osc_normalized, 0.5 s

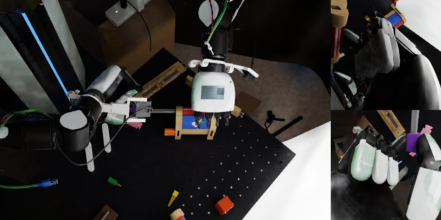R 347 1 120, 17 8 -98, 67 -74 5, 14, tips 38 92 68, 39 52 72, 24 75 5, 40 72 -8, 55 70 -19. L 473 115 122, -26 -22 -94, 69 -73 -2, 16, tips 17 -94 80, 18 -50 80, 14 -73 18, 31 -73 7, 48 -74 -3. Camera 647 -201 913, -28 30 -91, 73 68 0

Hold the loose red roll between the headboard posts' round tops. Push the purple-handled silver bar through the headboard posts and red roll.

[0.085, 0.082, -0.004, 0.000, 0.000, 0.000, 1.00, 0.000, 0.000, 0.000, 0.000, 0.000, 0.000, 0.000, 0.000, 0.000, 0.000, 0.000, 0.000, 0.000, 0.000, 0.000, 0.015, 0.020, 0.005, 0.000, 0.000, 0.000, 1.00, 0.000, 0.000, 0.000, 0.000, 0.000, 0.000, 0.000, 0.000, 0.000, 0.000, 0.000, 0.000, 0.000, 0.000, 0.000]
